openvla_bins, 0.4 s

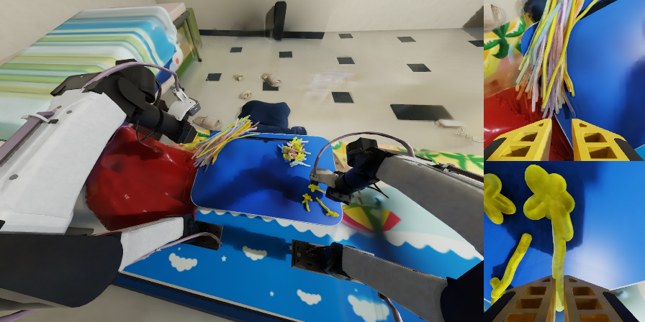R 329 121 502, 6 49 87, 53 -76 39, 3. L -172 -91 458, 32 9 94, 81 48 -32, 15. Camera 562, -8 -45 -89

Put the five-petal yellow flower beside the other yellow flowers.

129 131 133 130 128 128 0 128 128 128 128 128 128 40
